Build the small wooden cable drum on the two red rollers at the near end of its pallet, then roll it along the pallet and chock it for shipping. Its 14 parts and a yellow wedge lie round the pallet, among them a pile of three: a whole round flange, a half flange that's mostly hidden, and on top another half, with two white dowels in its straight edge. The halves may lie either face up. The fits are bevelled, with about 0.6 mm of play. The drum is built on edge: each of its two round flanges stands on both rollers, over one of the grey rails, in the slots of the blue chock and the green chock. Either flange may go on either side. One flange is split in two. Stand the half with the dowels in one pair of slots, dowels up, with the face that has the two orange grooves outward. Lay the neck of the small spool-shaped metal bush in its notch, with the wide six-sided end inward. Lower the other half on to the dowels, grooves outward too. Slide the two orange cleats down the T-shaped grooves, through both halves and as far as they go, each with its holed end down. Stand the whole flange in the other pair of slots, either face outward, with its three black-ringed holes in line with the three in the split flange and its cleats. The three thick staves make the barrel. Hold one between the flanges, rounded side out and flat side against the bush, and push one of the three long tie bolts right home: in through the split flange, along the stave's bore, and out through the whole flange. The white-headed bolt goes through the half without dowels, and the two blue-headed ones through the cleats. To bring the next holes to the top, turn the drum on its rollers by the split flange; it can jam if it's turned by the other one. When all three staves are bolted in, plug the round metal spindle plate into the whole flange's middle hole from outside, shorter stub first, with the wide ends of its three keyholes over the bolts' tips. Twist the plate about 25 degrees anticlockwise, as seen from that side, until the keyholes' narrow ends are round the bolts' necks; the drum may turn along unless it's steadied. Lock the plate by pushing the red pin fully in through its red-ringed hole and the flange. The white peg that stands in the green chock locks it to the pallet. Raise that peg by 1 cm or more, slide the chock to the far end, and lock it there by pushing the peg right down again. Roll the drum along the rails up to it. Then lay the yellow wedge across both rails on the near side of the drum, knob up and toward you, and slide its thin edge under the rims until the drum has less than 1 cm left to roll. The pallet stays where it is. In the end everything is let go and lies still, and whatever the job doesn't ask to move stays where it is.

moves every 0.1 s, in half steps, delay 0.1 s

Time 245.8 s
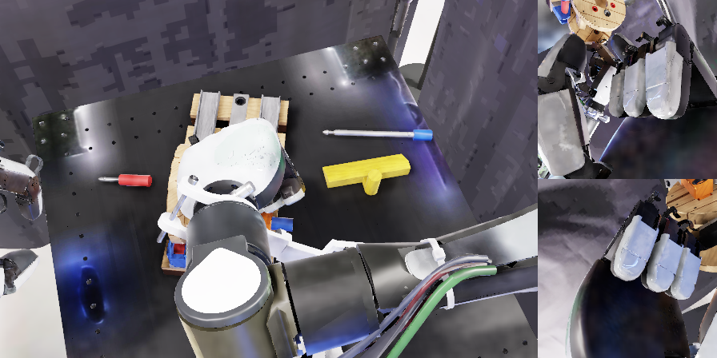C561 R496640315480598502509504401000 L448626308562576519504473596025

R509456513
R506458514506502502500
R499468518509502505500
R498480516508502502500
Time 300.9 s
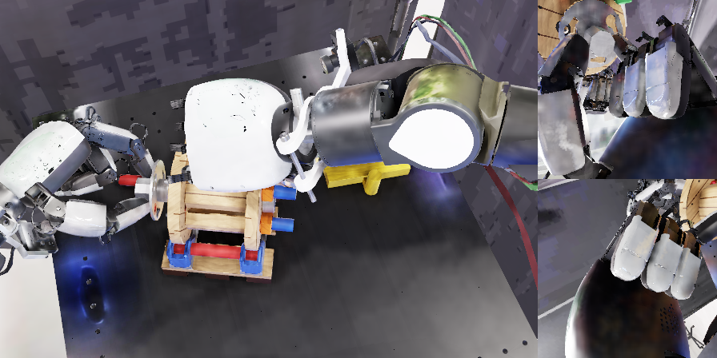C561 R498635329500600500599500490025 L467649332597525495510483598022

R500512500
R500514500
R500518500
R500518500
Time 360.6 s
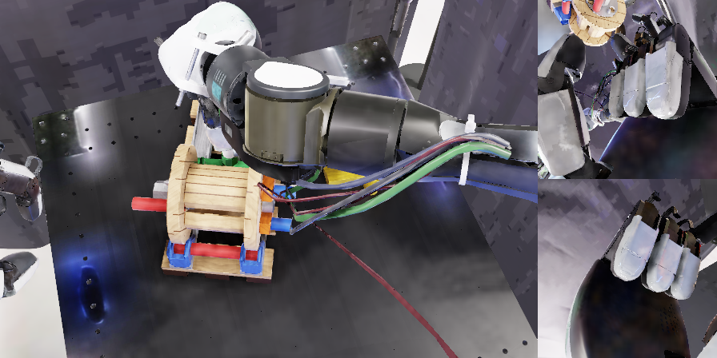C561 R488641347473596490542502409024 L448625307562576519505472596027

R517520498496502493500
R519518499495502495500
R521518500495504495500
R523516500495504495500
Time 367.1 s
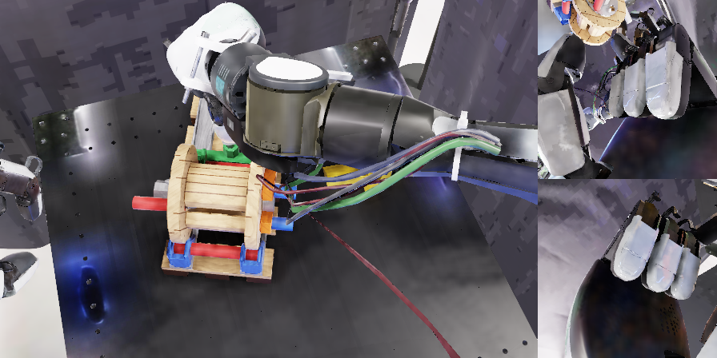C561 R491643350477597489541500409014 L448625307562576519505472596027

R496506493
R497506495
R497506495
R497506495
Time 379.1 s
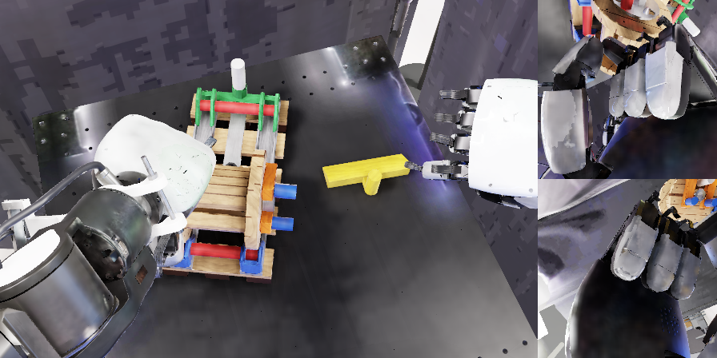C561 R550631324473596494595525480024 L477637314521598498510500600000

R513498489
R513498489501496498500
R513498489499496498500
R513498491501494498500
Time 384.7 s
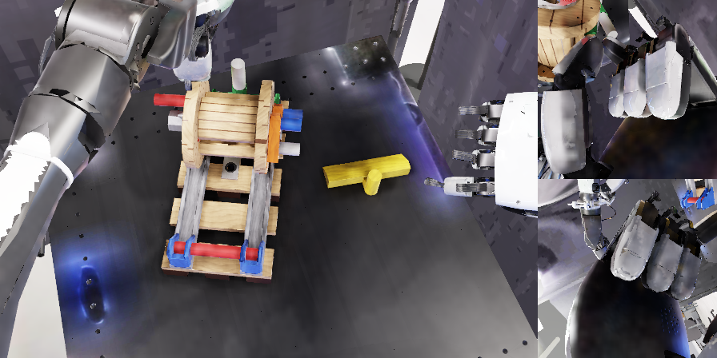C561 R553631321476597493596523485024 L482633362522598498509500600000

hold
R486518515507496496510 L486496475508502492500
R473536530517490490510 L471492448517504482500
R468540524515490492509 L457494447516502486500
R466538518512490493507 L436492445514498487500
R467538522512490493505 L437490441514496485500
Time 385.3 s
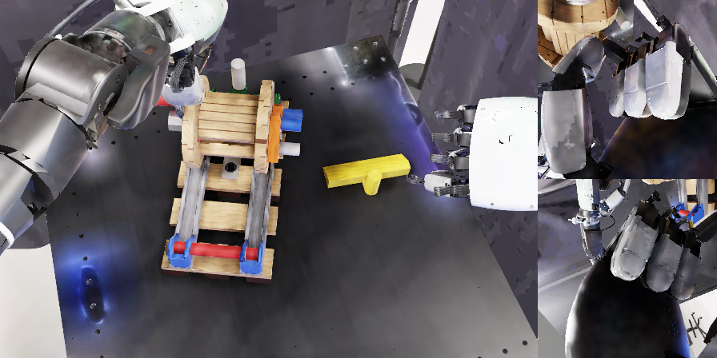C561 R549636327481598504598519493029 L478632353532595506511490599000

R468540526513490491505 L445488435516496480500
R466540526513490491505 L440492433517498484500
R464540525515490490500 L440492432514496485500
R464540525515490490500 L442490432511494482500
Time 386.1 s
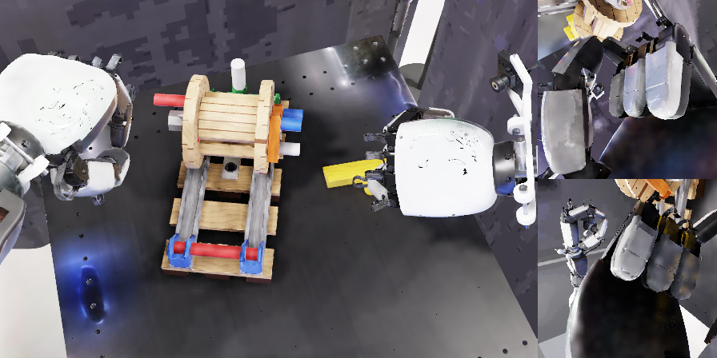C561 R539650339491596525599507509030 L462628328555581520504473596000

R464540523515490492500 L444490433504500493500
R467538522513492491500 L451488439502500492500
R475528514508494494500 L461492460
R484516504 L470494467501500498500
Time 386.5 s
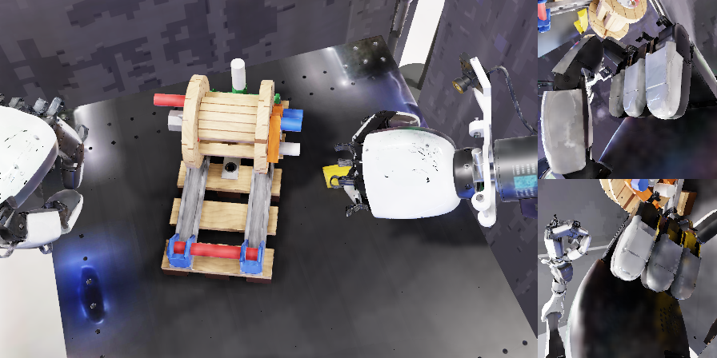C561 R534656343495594534599500514030 L454627318558578522503471596000

R492506498 L477494469499502496500
L479496469
L478496475500502500500
L483496479
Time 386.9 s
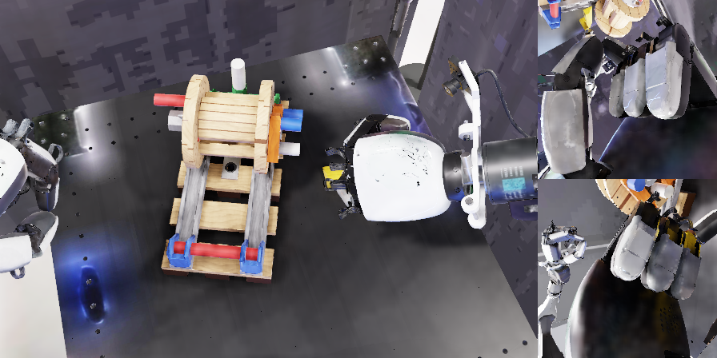C561 R533656343495594534599500515030 L451626312561577520503472596000

L488496484
L490496485500500500500
L492496485499502498500
L489498487
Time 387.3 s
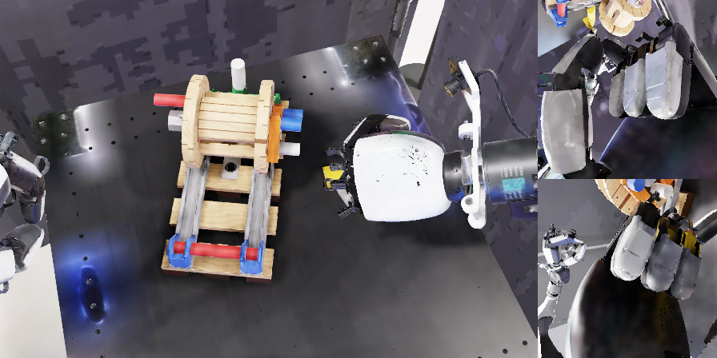C561 R533656343495594534599500515030 L449626309562576519504473596000

L489498489
L491498493
L494498498
hold
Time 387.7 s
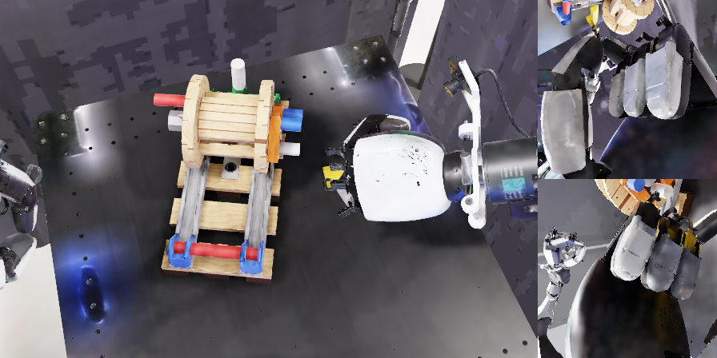C561 R533656343495594534599500515030 L448626307562577519505473596000

hold
hold
R500512500500498500500
R498524499500496500500
R499526498
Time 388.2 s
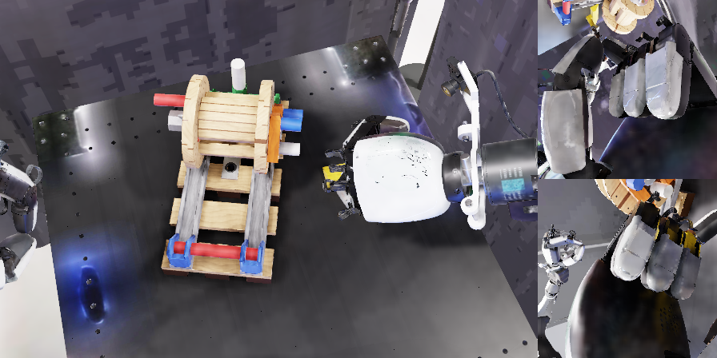C561 R533658344495594535599499516030 L448626307562576519505473596000

R497522497
R497518497
R500518500499498502500
R500512500
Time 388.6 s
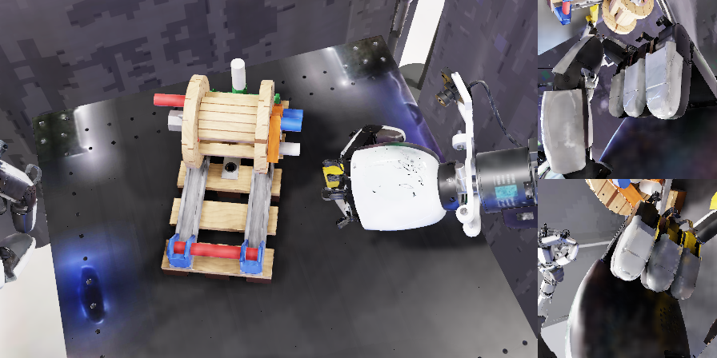C561 R533662343494594535598500517030 L448626308562576519505473596000

R500512500498500501491
R500514500499502502491
R500514500500500500494
R501508498498500499474
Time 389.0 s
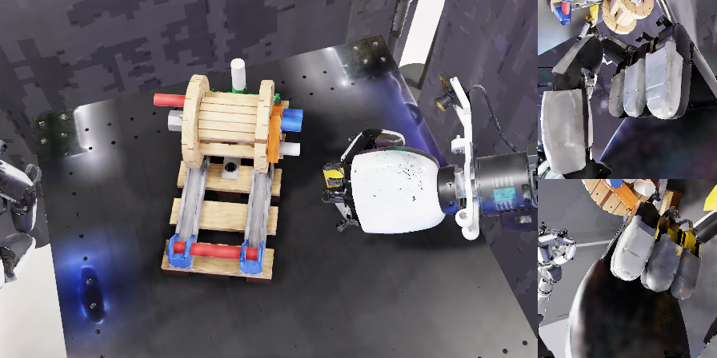C561 R533664343494594535599500517027 L448626308562576519505473596000

R498502499498500499475
R500500500500500500486
R500500500499500502490
R501500498499500502490
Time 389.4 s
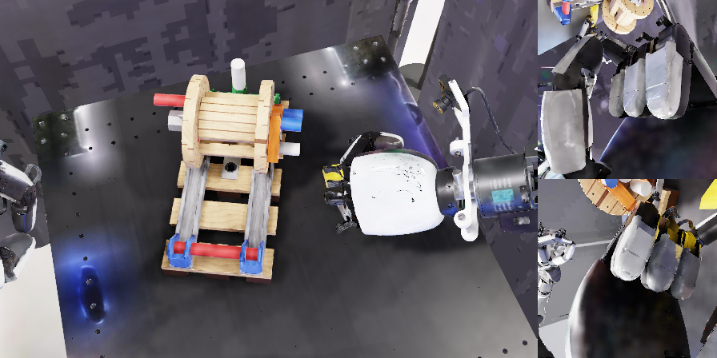C561 R533664343494594534598500518014 L448626308562576519505473596000

R501500498500500500490
hold
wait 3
R497454497503504505490
R492408492505506512490
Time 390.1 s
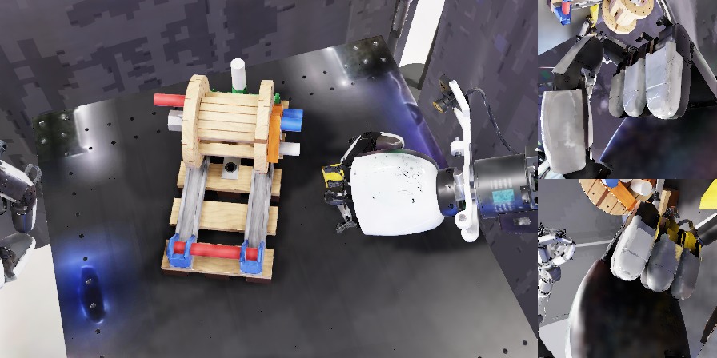C561 R533664342494594534599500516014 L448626308562576519505473596000

R488378490510506517490
R493376494512508516490
R492382492512510516490
R485384487512510516490
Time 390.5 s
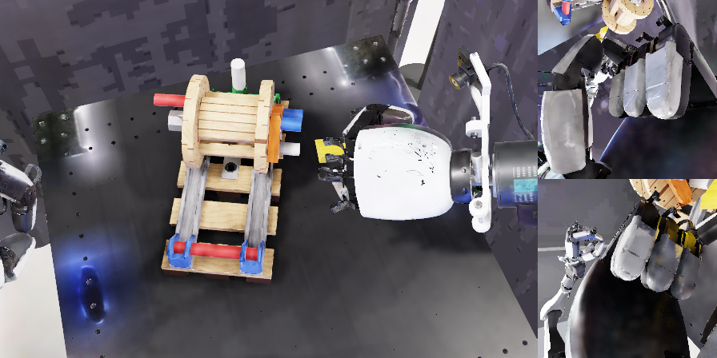C561 R529641340485591540599511513014 L448626308562576519505473596000

R474388482510508517490
R466388482511508520490
R452396478511506520490
R440406471507504519490
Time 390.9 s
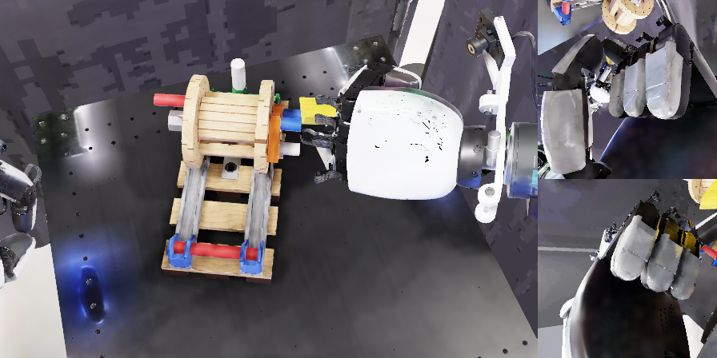C561 R522620336477586546597522509014 L448626308562576519505473596000

R432436469503502513490
R427458472500500506490
R427476472497500503490
R430500476499500498490
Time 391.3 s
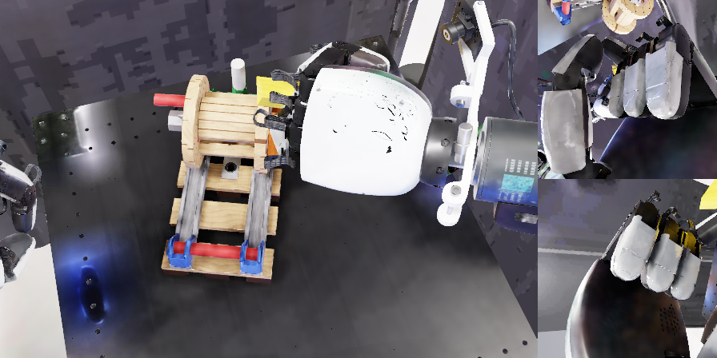C561 R510611331473584546596528506014 L448626308562576519505473596000

R430526476494500492490
R432542477492500492490
R440552483492502490490
R449560490495504486490
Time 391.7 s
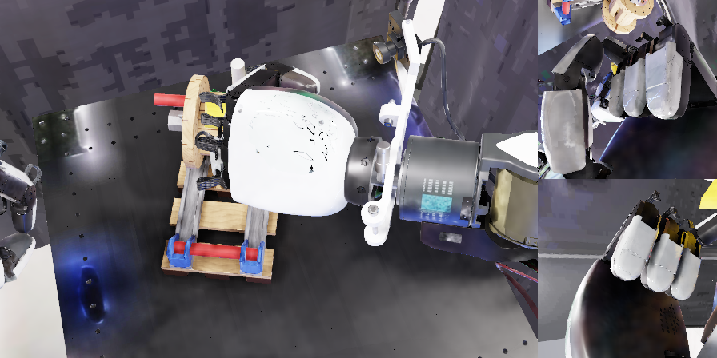C561 R499618327478589540597523502014 L448626308562576519505473596000

R454562494498504485490
R460564495496504484490
R464570494494506484490
R468574495492508483490
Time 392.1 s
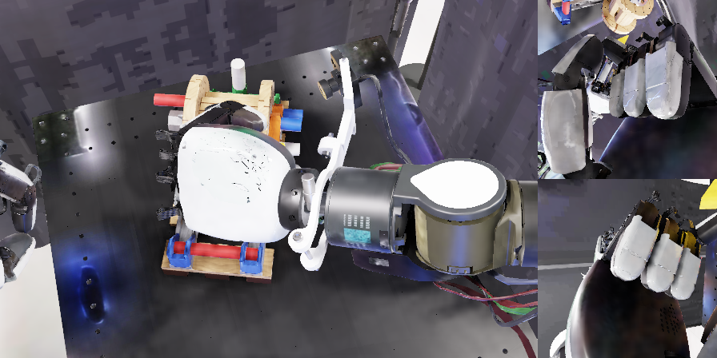C561 R492631327489592538599513498014 L448626308562576519505473596000

R474570497494508486490
R480562497495506488490
R485550500499504489490
R489540501498504491490
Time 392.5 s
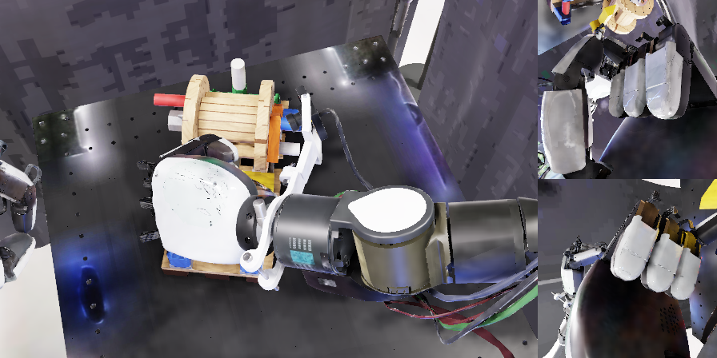C561 R490644326500594534600503492014 L448626308562576519505473596000

R489530501498504493490
R492520500
R494516500
R498516501
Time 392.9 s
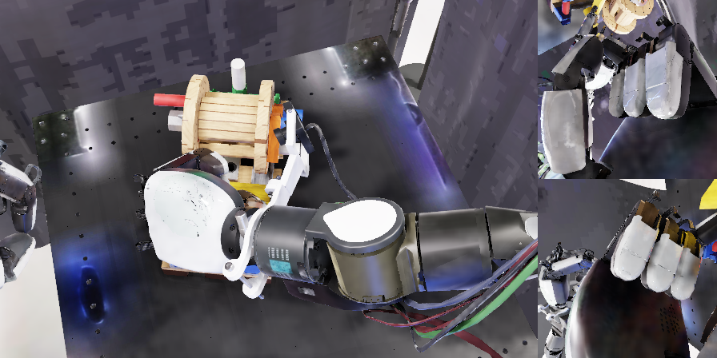C561 R488648326503594533600500490014 L448626308562576519505473596000

R499514504
R499514504
R497514503
R497514503
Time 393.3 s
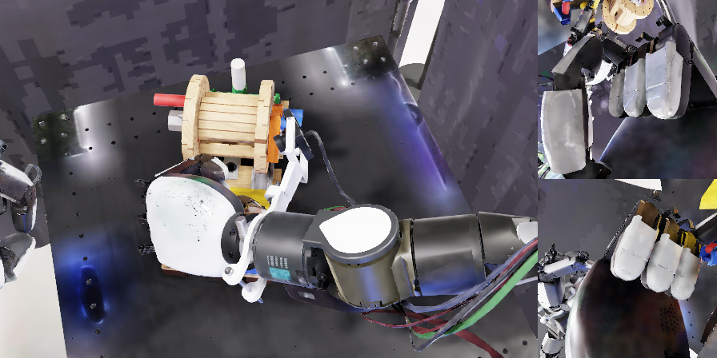C561 R489651327503594533599500490014 L448626308562576519505473596000

R498508501
hold
R498498501
R498498501
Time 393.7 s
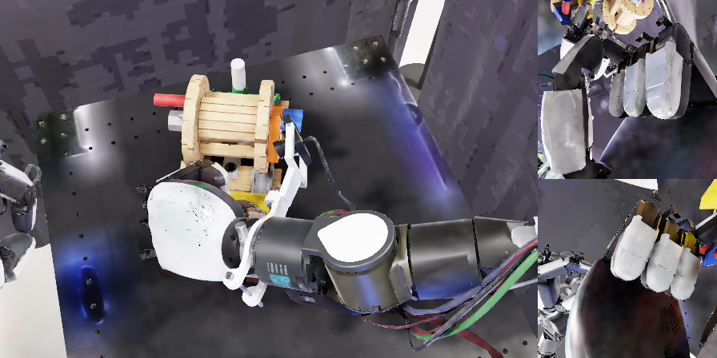C561 R489653326504594533599500490014 L448626308562576519505473596000

R498498501
hold
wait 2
R500506506501504498490
R502514509501506496490
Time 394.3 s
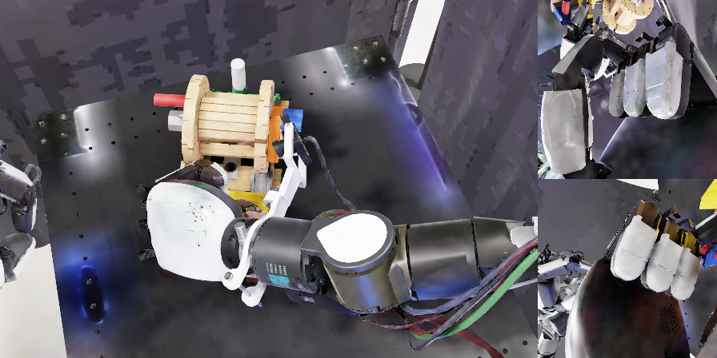C561 R488653327504594534599500490014 L448626308562576519505473596000

R501518511502508494490
R501520511502508494490
R501512519501506496490
R503504526
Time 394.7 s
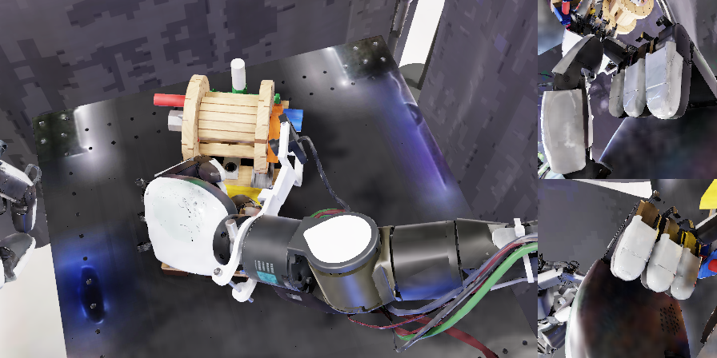C561 R488656330508593535599497485014 L448626308562576519505473596000

R505500520
R505500518
R503500518
R505500520
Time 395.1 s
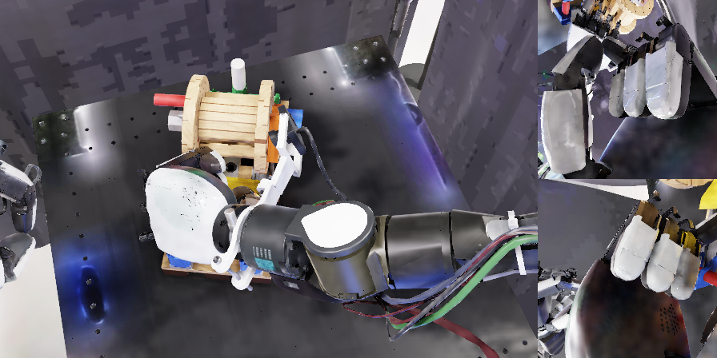C561 R488656333508593535599496486014 L448626308562576519505473596000

R505500518
R506500516
R505500514
R506500514
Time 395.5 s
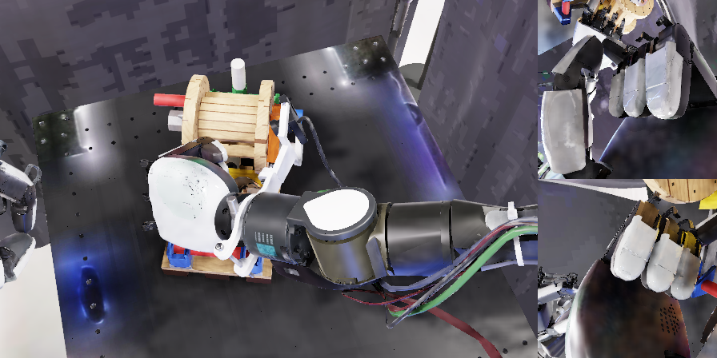C561 R489656336508593535599497485014 L448626308562576519505473596000

R508500517
R509500513
R509502511
R508502508
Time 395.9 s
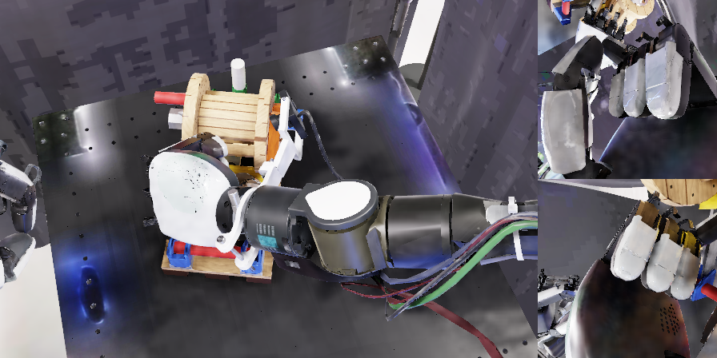C561 R489656337508594534599497486014 L448626308562576519505473596000

R508500508
R508500508
R509502507
R509500507
R509500507
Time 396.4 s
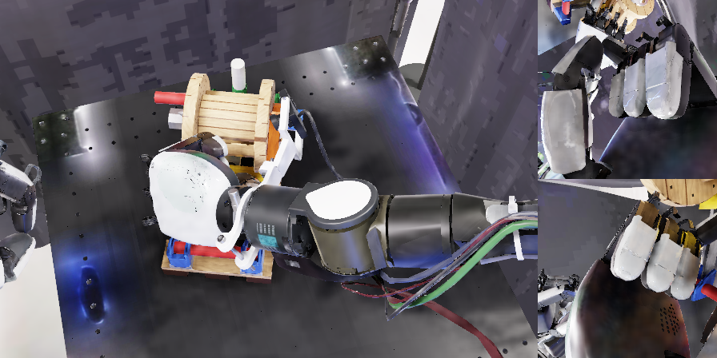C561 R489656337508594534599497486014 L448626308562576519505473596000

R507500506
R507500506
R505500505
R505500505
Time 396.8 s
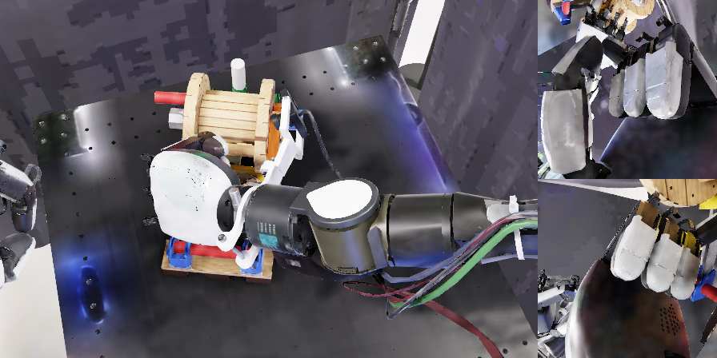C561 R489656337508594534599497486014 L448626308562576519505473596000

R503500503
R503500503
hold
hold
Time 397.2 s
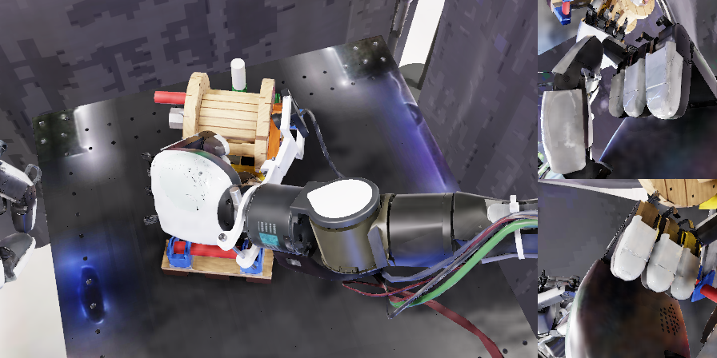C561 R489656337508594534599497486014 L448626308562576519505473596000

R501502498
R500504494
R498504493500498500524
R497502495498498499524
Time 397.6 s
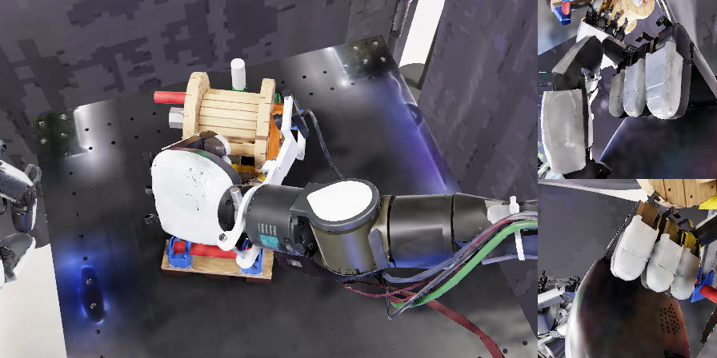C561 R489656337508594535599497485014 L448626308562576519505473596000

R497502495498498499517
R490504485495498503511
R487502486497496503508
R489502487498496501506
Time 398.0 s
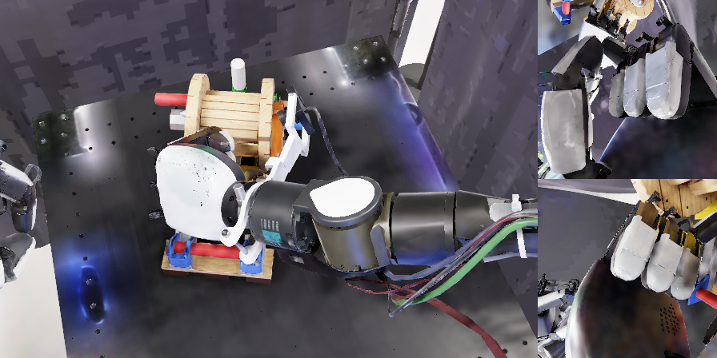C561 R490656338509593535599497484027 L448626308562576519505473596000

R489504487498496501506
R491502487498498501505
R492502490498498501505
R496476491498498499505
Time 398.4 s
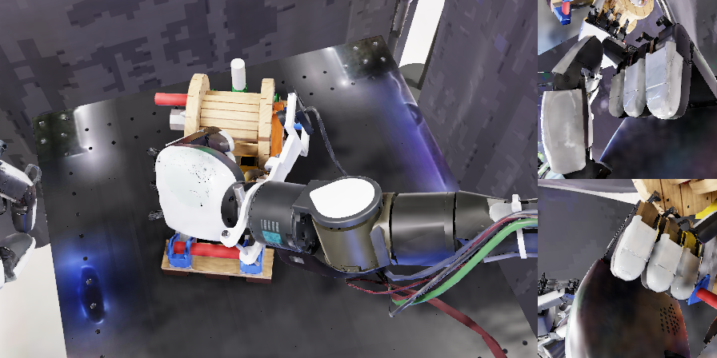C561 R490656338509593535599497484028 L448626308562576519505473596000

R500448492500498500505
R525452484489500511500
R558466485484498519500
R586480489483498518500
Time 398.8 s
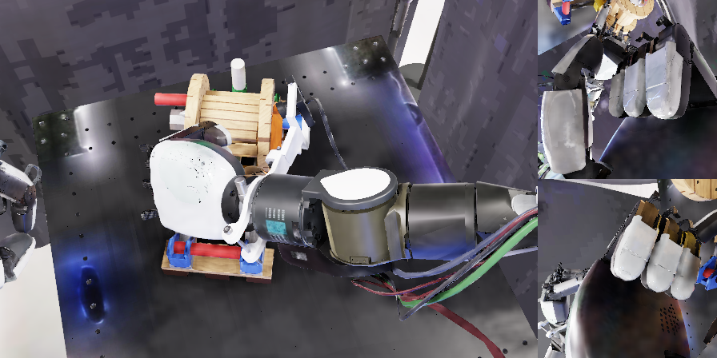C561 R492648333502596529599502488028 L448626308562576519505473596000

R592478496487498515500
R588474497490498514500
R583472492490498514500
R557482497493500509500
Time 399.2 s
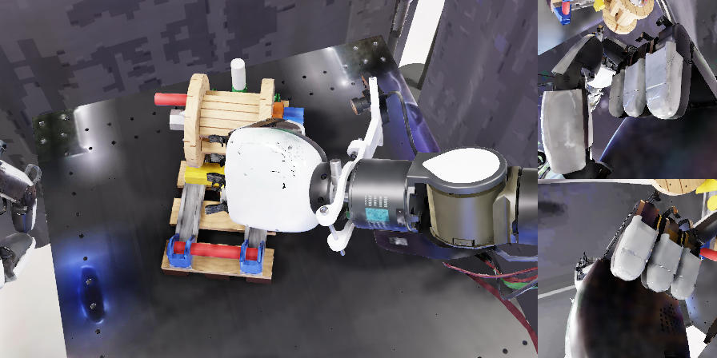C561 R507644331492598520599510490028 L448626308562576519505473596000

R557484495491502510500
R562482486488500513500
R574478479484500514500
R555484495492502508500
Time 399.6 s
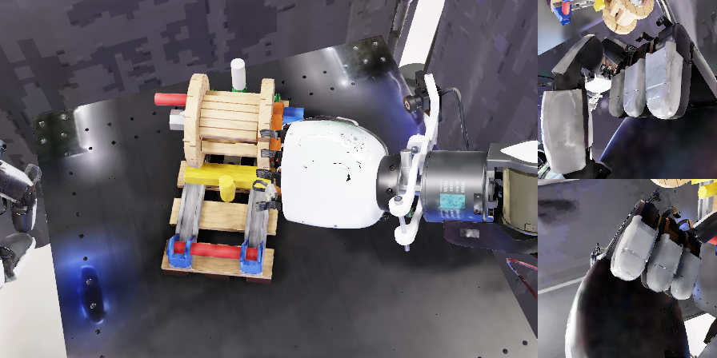C561 R518642328484598511598517489028 L448626308562576519505473596000

R558482500496502505500
R561480488490502508500
R573474483487500509500
R555482497495500505500
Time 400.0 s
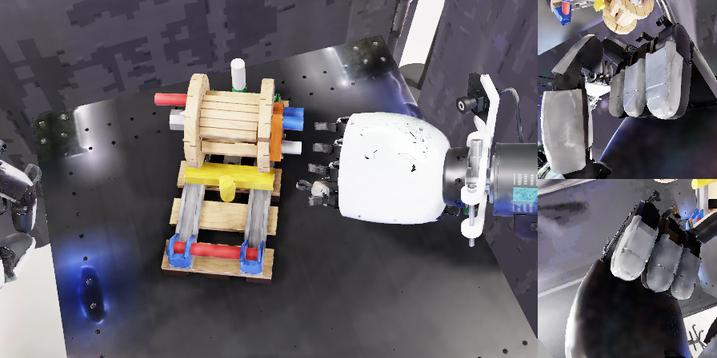C561 R528638326479598504597521488028 L448626308562576519505473596000

R557482497497502503500
R561480488493500504500
R569476484488500505500
R555482497495502503500
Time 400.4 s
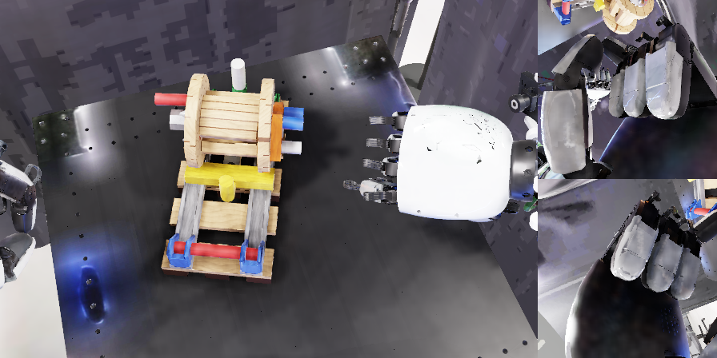C561 R539635323476597499596524486028 L448626308562576519505473596000

R546486498498502501500
R539488494494500500500
R536488491
R534488499498500499500
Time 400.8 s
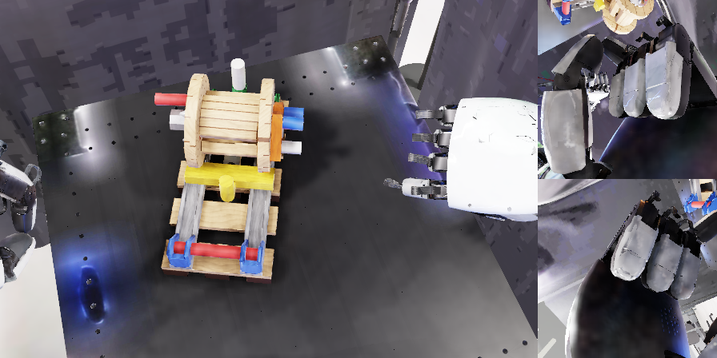C561 R546633322475597496596524486028 L448626308562576519505473596000

R528492497
R521494500
R518494497498500501500
R518494497
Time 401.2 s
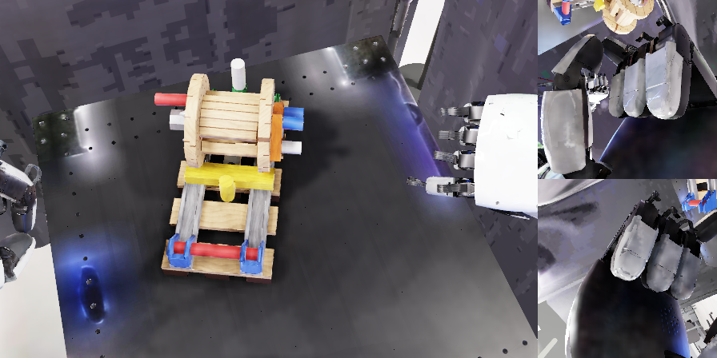C561 R550632322475597494596524485028 L448626308562576519505473596000

R517494498
R517494498498500499500
R511496499
R506498502
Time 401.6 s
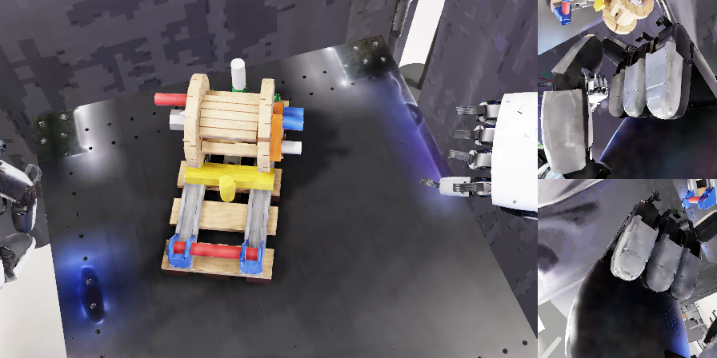C561 R553631321475597493596524485028 L448626308562576519505473596000

hold
hold
hold
hold
